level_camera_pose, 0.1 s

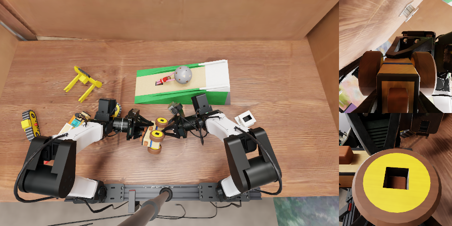R -22 756 187, -92 35 -15, 14 67 73, 31. L -78 741 193, 98 19 -4, 17 -73 66, 31. Camera 850, 0 95 33, 100 0 0
R494689297408535485514567573031 L480685298598519496517427566031

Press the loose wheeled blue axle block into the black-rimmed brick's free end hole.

R492684296407533483511567573000 L483684293598514489518431570000
